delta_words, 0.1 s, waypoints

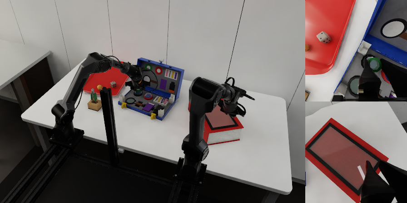R 384 839 933, 31 87 39, 77 0 -64, 25. L -80 939 1264, -1 86 51, 100 0 2, 36. Camera 991, 0 63 77, 100 -1 0

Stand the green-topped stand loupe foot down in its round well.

R right 0 tipaway 0 L down 6 tipaway 0 open 8
